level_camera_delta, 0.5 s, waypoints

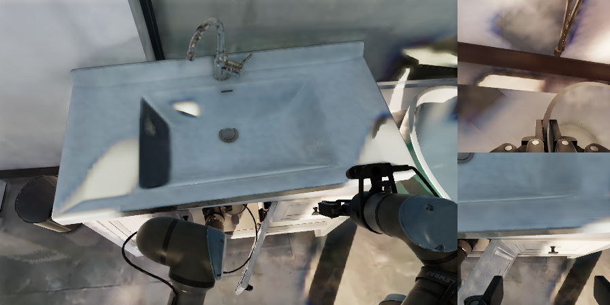R 281 686 233, -4 91 42, 99 -1 10, 87. L -35 1257 435, 6 67 74, 98 -19 10, 8. Camera 762, 1 88 48, 100 -1 0

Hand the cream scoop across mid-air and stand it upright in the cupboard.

R500500500500500500501 L500497498500500500516
